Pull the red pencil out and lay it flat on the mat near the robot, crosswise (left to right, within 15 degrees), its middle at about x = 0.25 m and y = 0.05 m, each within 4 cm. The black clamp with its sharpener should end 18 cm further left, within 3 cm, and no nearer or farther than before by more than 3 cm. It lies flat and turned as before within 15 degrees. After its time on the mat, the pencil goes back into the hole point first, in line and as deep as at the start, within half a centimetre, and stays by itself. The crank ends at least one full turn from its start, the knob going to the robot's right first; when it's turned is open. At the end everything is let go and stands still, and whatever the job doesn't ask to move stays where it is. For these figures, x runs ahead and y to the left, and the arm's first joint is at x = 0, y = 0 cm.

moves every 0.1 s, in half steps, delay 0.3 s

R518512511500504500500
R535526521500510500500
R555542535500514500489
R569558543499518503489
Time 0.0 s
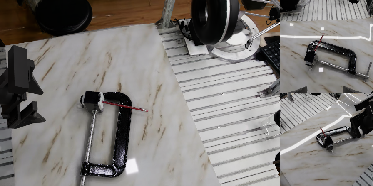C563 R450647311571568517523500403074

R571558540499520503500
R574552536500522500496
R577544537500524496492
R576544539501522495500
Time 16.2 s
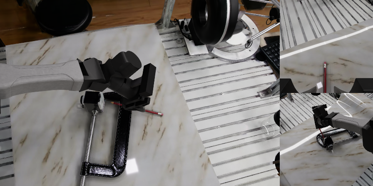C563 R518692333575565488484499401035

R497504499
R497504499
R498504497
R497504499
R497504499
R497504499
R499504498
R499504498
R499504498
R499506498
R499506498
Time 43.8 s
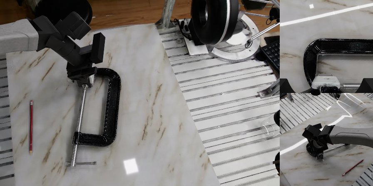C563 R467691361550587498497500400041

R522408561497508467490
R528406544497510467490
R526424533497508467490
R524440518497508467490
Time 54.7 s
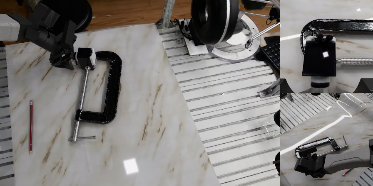C563 R452702379568573497495501400036

R496498465484502509493
R493498472486502508500
R493496481490502506500
R493496481490502506500
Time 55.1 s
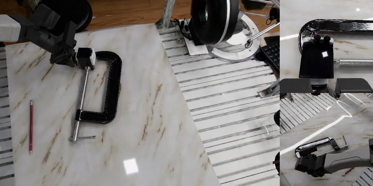C563 R453703377568573496494499400010

R493496481490502506500
R493484472484502509500
R491472464481504511500
R489458465478504510500
R489448469479502508500
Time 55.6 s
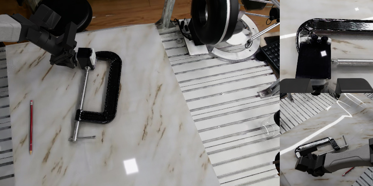C563 R453703376567574494494497400009

R489440481483502503500
R492434493487502501500
R493432508493502495500
R497430518498502492500
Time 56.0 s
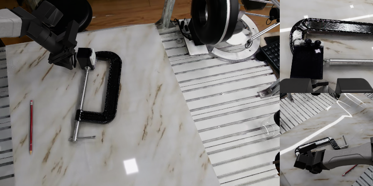C563 R452699372562577487494488401009

R499440531504500486500
R501448538507500484500
R502460540510500485500
R502464543513500486500
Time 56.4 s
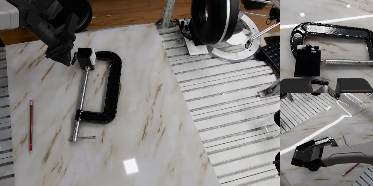C563 R451691372561578483494483402009

R503468545516500484500
R504470546516500484500
R503472545517500486506
R503472545517500486506
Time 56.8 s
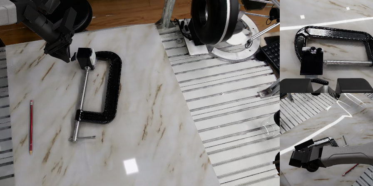C563 R451688373563576483494483402009

R503474545518500487505
R504474539516500488500
R504474539516500488500
R504474539516500488500
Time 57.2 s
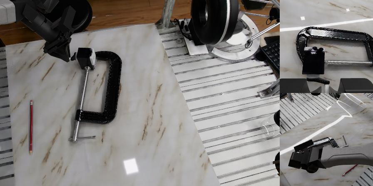C563 R451688374564575483494483402015

R505476536516500491500
R506480534516500491500
R504486528515500494500
R502492515510500497500
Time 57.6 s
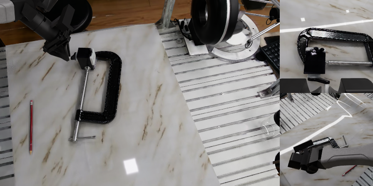C563 R451687375565574483494483402015

R499496494
R497498483496500505500
R497498479493500504500
R496498481493500504500
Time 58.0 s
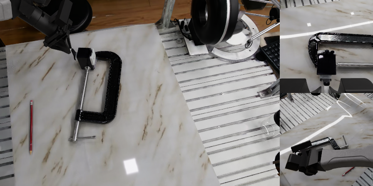C563 R452685381569572490493493400015

R494498482493500504500
R494498482493500504500
R494498482493500504500
R496496486
R498496489
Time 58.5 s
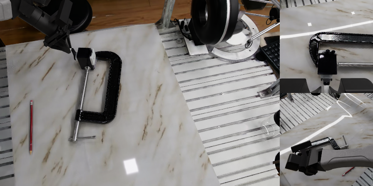C563 R451685382568572490494493400015

R501496495
R502498496
R503498498
R504498500
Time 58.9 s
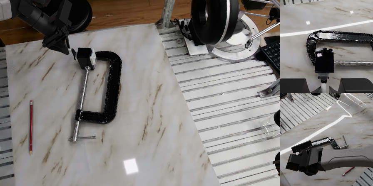C563 R450685380567573489494490401015

R504498502
R504498502
R502496503
R502498503
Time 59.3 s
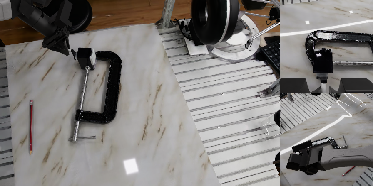C563 R451685379567573488494490401015

R502498503
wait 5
R502504511505500497500
R504508519510500494500
R505512532515498489500
R505516541520498486500
R504520546522498485500
R503520549523498484500
R500514544519498489493
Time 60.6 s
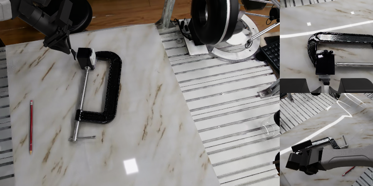C563 R452685381569572491494493400015

R497508534516500491493
R496504525512500493500
R498504524510500494500
R498504524510500494500
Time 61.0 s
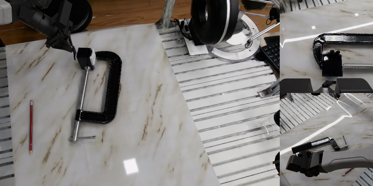C563 R453687384571570495494499400009

R499516531516500491500
R500528537519500489500
R502542536522500490500
R503552529521500492500
R502558520517500497500
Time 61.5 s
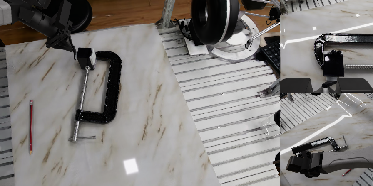C563 R453688385573568497494502400009

R502562508512500500500
R499552503506498503500
R499556494
R497558488500498507500
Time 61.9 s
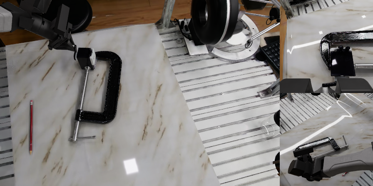C563 R454693389577564504495512401009

R496558486498498508500
R495558480494498510500
R494558473491498512500
R494558469489498513500
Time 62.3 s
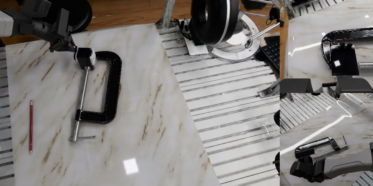C563 R454696390578562507496517402009

R492556463486500515500
R493556456482500517500
R492554454481500515500
R492554454481500515506
